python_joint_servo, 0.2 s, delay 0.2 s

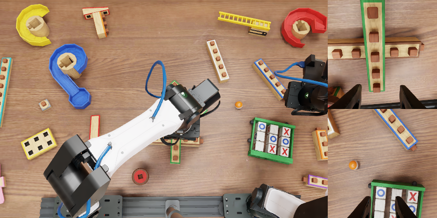R joints -19 79 68 -61 -8 -8, 290 -326 196, 34 3 -94, -15 -99 -8, 24. L joints -51 103 81 -66 3 -47, 205 -19 132, -2 -6 -100, -7 -100 7, 38. Camera 26 42 910, 31 -2 -95, -1 -100 2
right.servo_j([-0.326, 1.373, 1.184, -1.070, -0.138, -0.144])
right.gripper.move(0.024)
left.servo_j([-0.898, 1.793, 1.417, -1.159, 0.050, -0.829])
left.gripper.move(0.038)

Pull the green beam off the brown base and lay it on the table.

right.servo_j([-0.349, 1.366, 1.244, -1.143, -0.056, -0.071])
left.servo_j([-0.909, 1.821, 1.379, -1.134, 0.006, -0.872])
left.gripper.move(0.037)
